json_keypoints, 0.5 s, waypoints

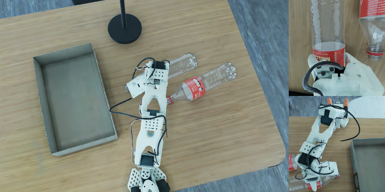R 268 -107 32, 7 -6 -100, -98 -16 -6, 61. Camera -19 18 810, 30 -9 -95, -25 -97 1
{"arm": {"points": [259.8, -100.4, 151.4, 307.7, -100.7, 34.1, 227.7, -114.1, 29.7]}}

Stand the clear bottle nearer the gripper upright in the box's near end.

{"arm": {"points": [256.4, -89.2, 196.7, 304.2, -91.4, 80.4, 230.2, -102.6, 74.4]}}
